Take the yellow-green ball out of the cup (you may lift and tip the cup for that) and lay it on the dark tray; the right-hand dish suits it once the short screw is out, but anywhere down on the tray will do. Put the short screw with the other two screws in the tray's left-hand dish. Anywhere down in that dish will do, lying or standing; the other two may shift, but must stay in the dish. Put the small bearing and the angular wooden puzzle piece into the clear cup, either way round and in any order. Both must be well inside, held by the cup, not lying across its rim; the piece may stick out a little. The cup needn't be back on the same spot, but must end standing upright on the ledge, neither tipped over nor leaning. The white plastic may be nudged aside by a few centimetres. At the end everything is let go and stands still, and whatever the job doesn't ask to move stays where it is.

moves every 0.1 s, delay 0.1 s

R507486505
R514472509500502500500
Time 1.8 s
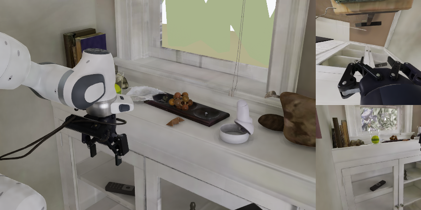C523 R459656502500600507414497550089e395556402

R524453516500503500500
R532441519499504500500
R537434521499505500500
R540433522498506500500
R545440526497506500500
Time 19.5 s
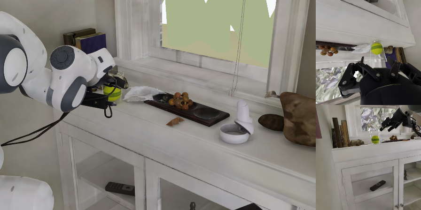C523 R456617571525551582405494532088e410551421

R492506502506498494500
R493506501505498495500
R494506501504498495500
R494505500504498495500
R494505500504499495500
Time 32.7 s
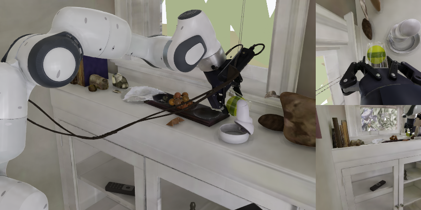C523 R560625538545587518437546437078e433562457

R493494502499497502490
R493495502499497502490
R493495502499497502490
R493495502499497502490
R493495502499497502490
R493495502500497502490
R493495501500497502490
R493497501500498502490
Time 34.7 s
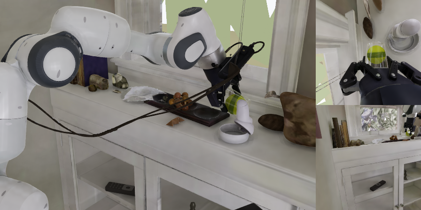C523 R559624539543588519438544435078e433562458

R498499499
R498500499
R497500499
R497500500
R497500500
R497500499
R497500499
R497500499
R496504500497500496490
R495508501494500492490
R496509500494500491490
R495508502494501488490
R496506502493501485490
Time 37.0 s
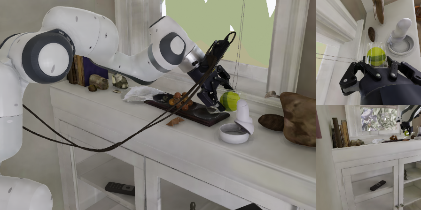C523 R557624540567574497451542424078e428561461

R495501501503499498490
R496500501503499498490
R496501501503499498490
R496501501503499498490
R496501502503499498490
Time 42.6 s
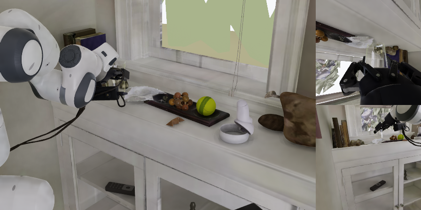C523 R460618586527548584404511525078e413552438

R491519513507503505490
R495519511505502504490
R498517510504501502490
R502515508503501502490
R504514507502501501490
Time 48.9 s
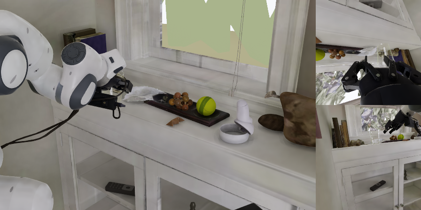C523 R467620566526560576407493537061e411551420

R536492471486501508492
R537494472484502508493
R527494479487501506495
R525497483486503508500
R523501486483504509500
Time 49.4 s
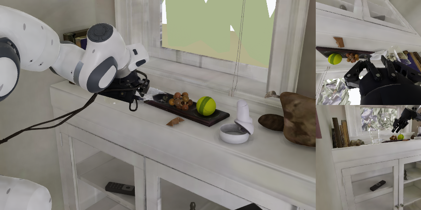C523 R481620555522574564410490542047e410552417

R526504488480506510500
R530505490478508510500
R531505491477509511500
R532506492477509511500
R532505493477509511500
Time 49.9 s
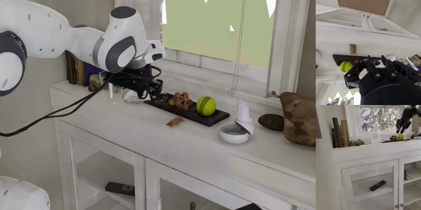C523 R491623548515590541415491552047e412551425

R532505493477509510500
R533505493477508510500
R531504494479507509500
R525501497484505507500
R521500498489504505500
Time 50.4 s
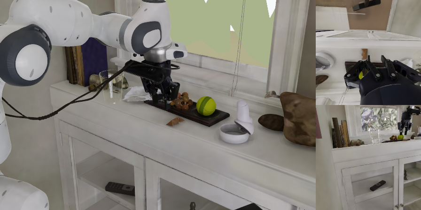C523 R503627542506599514423495563047e420553441

R516499498492502503500
R511497497494502503500
R508496497495501503500
R506495497496500502500
R504494498496500502500
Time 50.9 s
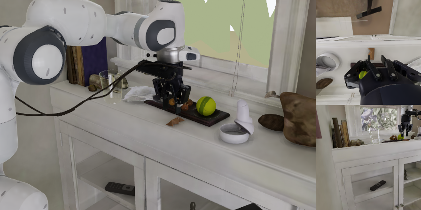C523 R510630540502600504426499567047e425556450

R503494498497500502500
R503495498497500502500
R503495498497499502500
R500494499498499502500
R497493500
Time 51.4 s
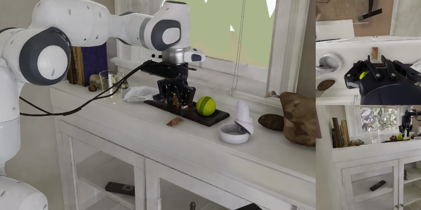C523 R513631538501600501427500569047e427558453

R495492501
R494491501
R494491501
R494491501
R494491501
R494492501
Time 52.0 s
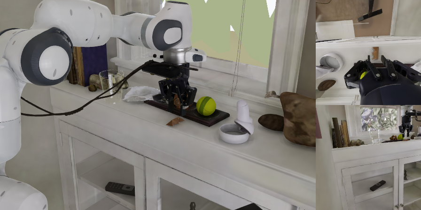C523 R514631538501600500427501569047e428558453

R494493501
R494495501
R494495501
R494495501
R494495501
R494495501
R495495501
R495495502
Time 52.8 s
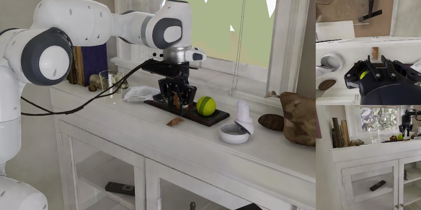C523 R514630538500600500427501569047e428558453

R496497502
R496498502
R496498501
R496498501
R496498501
R496498501
R497498501
R497499501
R498499501
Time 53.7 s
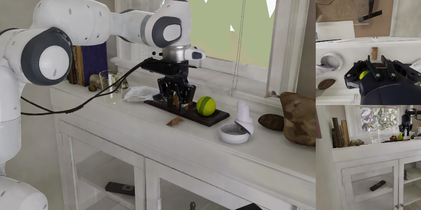C523 R513630538500600499427501568047e428558453

R498499500
R498499500
R498499500
R498499501
R498499501
R498499501
R498499500
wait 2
R498507501
R498514501
R498521500
R499525501
R501524502
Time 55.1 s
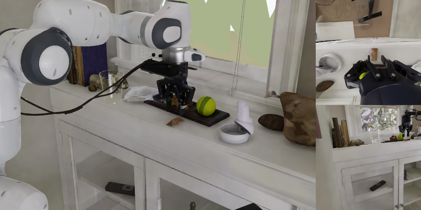C523 R512632538499600498426500567047e428558454

R502521504
R502518504
R502516504
R502515504503500498500
R502515504
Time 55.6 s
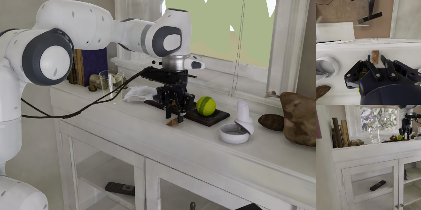C523 R512637537498600498426500568047e428559454

R502514505
R502512504
R502509504
R502507504
R502506505
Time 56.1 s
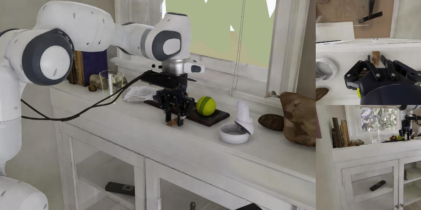C523 R512640537499600498426500567047e428559454

R502505505
R501505503
R501504503
R501504503
R500504502
R500504502
R500504502
R500504502
R500504502
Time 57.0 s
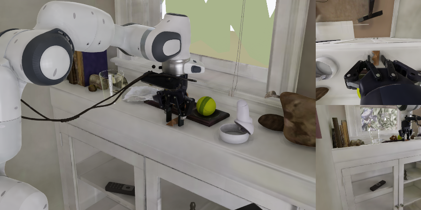C523 R512640538499600499426500567047e428559454

R500504502
R499504501
R499504500
R499504500
R499504500
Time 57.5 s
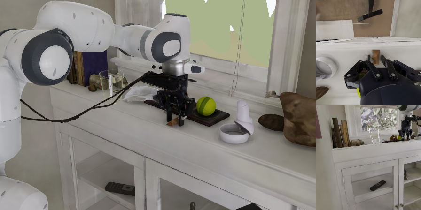C523 R513640539500600500426500568047e428559454

R499504500
R499504500
R499504500499500501460
R499504500499500501460
R499504499499500501460
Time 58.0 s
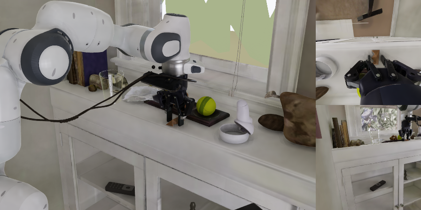C523 R512640539500600501426500568040e428558454

R499505499499500501465
R499505499498500501472
R499505499498500501472
R499505499498500501472
R499505499
R499505499
R499505499
R499505499
R499494499499500500490
R499483500
R492470505501500498490
R486456510503500497490
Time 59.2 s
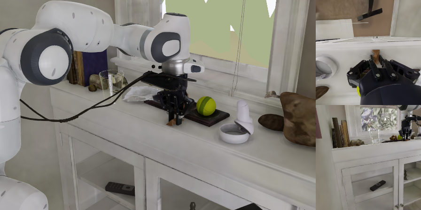C523 R512640539501600501426499567028e427558453

R474448520506501494490
R464445526507502492490
R461451528507503491490
R462460526507503490490
R466468523507504491490
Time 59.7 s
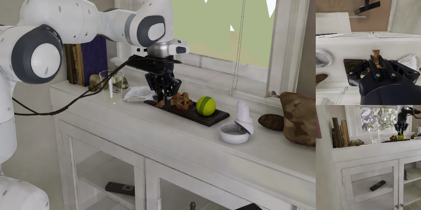C523 R502625550507599511425498566028e423556449

R469471520507504491490
R471472519507504491490
R471471519507504491490
R471470519507504491490
R470469520507504491490
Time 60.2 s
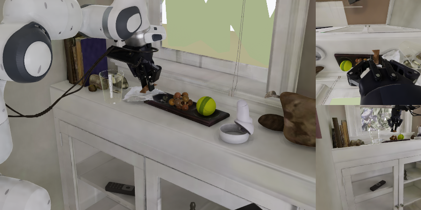C523 R489617561516597521425498567028e418553444

R471469520507504491490
R470471522508504491490
R470473523508504491490
R471475522508505491490
R471479523507505491490
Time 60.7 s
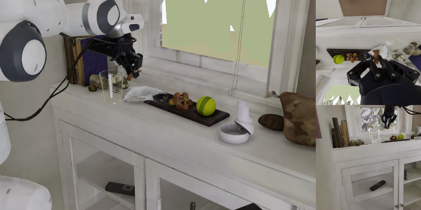C523 R476609572525592530426498567028e414553441

R471483524507505492490
R473486523507504492490
R482488516505504494490
R487491514504504495490
R492493512503504496490
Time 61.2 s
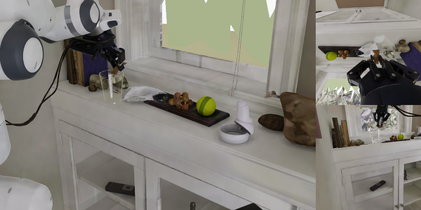C523 R464606582532587537426499568028e412553442

R493494513502504496490
R494495513502504496490
R496495513502504497490
R498494512502504497490
R500493510502504497490
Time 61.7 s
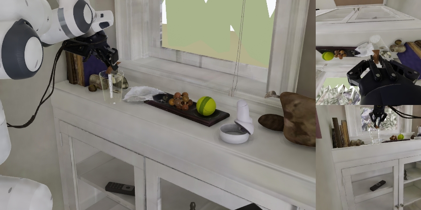C523 R458607585534586539427499568028e411553443

R501492510501504497490
R500492510501504497490
R501492510501504497490
R503491510501504497490
R505490508501503497490
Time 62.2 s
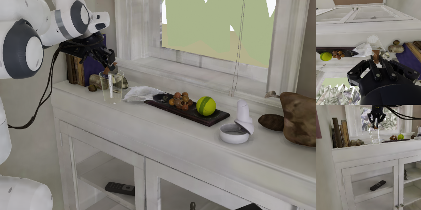C523 R456608587535585539427499568028e411553444

R507489508501503498490
R508488507501504498490
R508489506501504498490
R508489506501504498490
R508489506501504498490
R508489506501504498490
R508489506501503498490
R507491505500503498490
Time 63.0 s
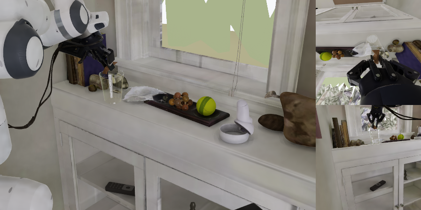C523 R456607588536585540427499569028e411553444

R506495503
R505497501
R504498500
R504497499
R504498498
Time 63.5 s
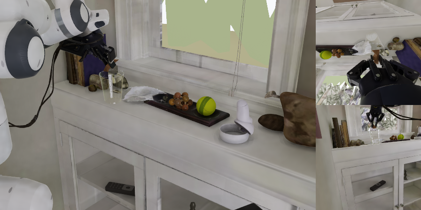C523 R457606590537584540428499569027e411553445

R502498498
R502499497
R502500497
R502500497
R501500497
R501500497
R501500497
R501500497
R501500497
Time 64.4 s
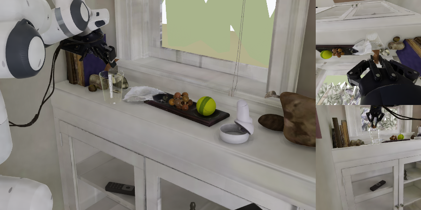C523 R457605590538584540428499570027e412553446

R501499497
R501499498
hold
hold
hold
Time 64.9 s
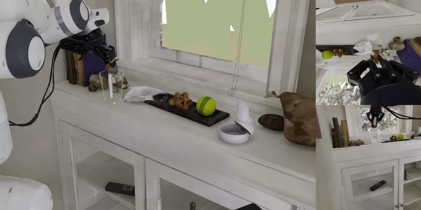C523 R457605589538584538429500570027e411553446

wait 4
R500508499
R499515498499500501490
R499524497499500502490
R498529497498500503490
R498528497499499503490
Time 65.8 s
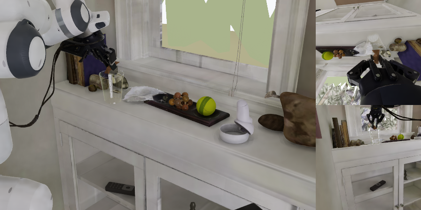C523 R457608589538585536429501571027e412554447

R497524499498499504490
R497520500498499506490
R496517501498499507490
R497514501497498507490
R497512501495498507490
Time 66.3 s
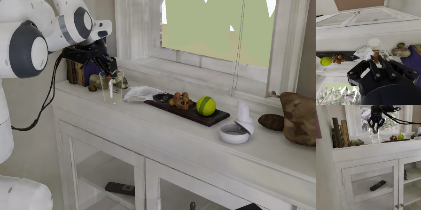C523 R457616588535588532430501572027e412554449

R498510501494497508490
R498510503493497509490
R499508504494497508490
R499505505496497506490
R498503505498497504490
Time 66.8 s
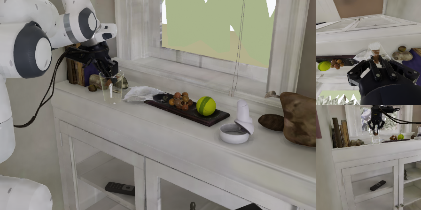C523 R458620587528592526431501572027e413555452

R497501504499497503490
R496501502499497503490
R496500501499497503490
R496500501499497503490
R496500502500497502490
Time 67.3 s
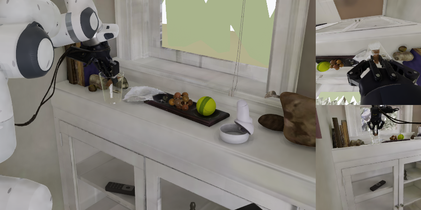C523 R458620588527593525431501572027e414556454

R496501502500497502490
R496501502500497502490
R496501502500497502490
R496501502500497502490
R496501502500497502490
R496501502500497502490
R497501502500497502490
R498500502
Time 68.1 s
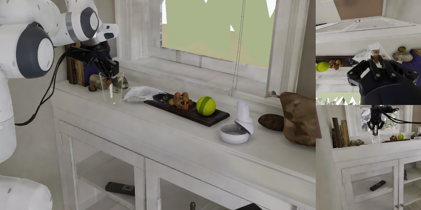C523 R457621588526593525430501571027e414556454

hold
R500500501500500501514
R501500500500500501511
R501500500500500501511
hold
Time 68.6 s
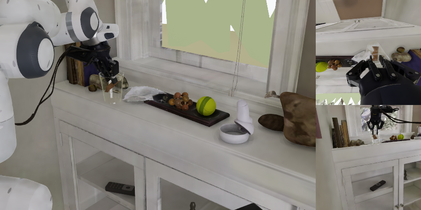C523 R457621588525593525429500570036e414556454

hold
hold
hold
hold
hold
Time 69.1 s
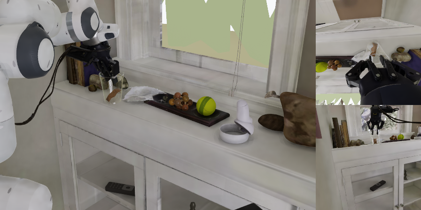C523 R457621588525594525429500570038e414556454

hold
hold
R498488499
R497475498
R501464496
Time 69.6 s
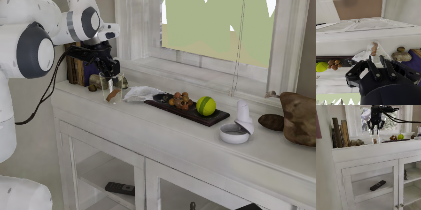C523 R457620588524594525429500570038e414556454

R506458495499501501500
R521465493498502502500
R534474492497503503500
R533486495498503503500
R539497498497503503495
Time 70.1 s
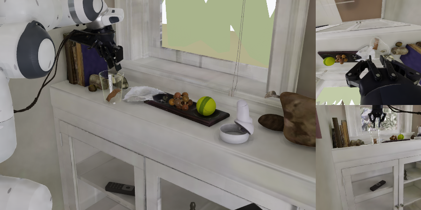C523 R462607585523595523430499572038e415557455

R541505500497503503495
R543508500497503503500
R546511500497504503500
R547514499497504503500
R544515499497503503500
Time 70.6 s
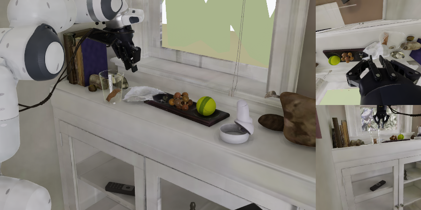C523 R477609583520596518433499574033e420559460

R543519500497503503500
R542522500497503502500
R539522501498503502500
R529517502
R524515502
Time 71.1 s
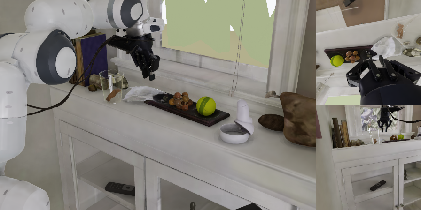C523 R492616582517598514436500577033e425563466

R520512502
R518511502
R517510502
R517509503
R516507504502501500500
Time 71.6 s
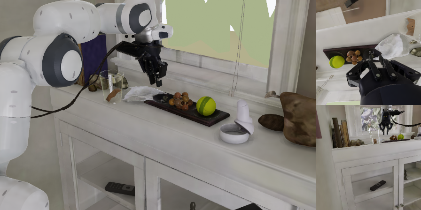C523 R498622581515598512436501577033e428566468

R515506505
R515506506
R515506505
R514506505
R512504505
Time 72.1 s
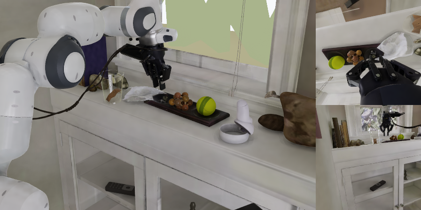C523 R500624581514598511436500577033e430567470

R510501505502501498500
R508500505502501498500
R508499505503501498500
R507499504502501498500
R507499504
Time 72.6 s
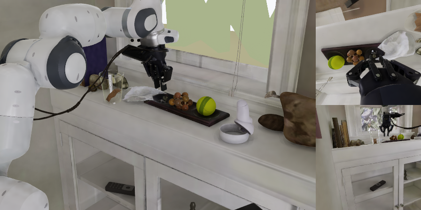C523 R502625581514598511436500577033e430568470

R507499504
R507500504
R507500503
R507500503
R507500503
R507500503
R506500503
R506499502
R506500501
R505500501
R505500501
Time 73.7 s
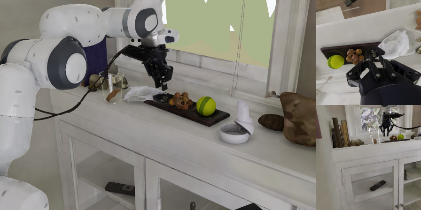C523 R502625582515598512436500577033e430568471

R504500501
R504500501
R504500501
R504500501
R504500501
R503500500
R502500499
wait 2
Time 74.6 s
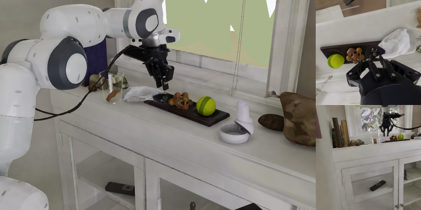C523 R503625582515598513436500577033e431568471

hold
R497510499
R493520498
R493519498
R492520497
R493518496
R493513496
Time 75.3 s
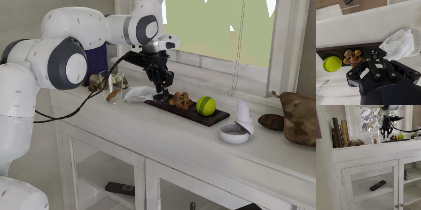C523 R503631583516598513436500577033e431568471

R494510496
R495507497
R498504499
R500503501
R502503503
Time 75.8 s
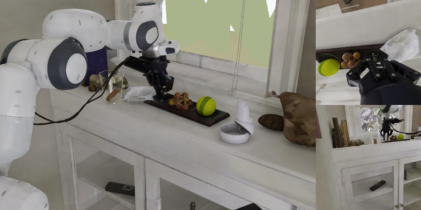C523 R503635582516598513436500577033e431568471

R504504505
R505504506
R506504507
R508503508
R507502507
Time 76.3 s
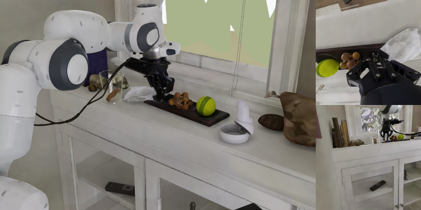C523 R504636583516598513436500577033e431569472

R505500506
R503499505
R502498504
R501498503
R501499502
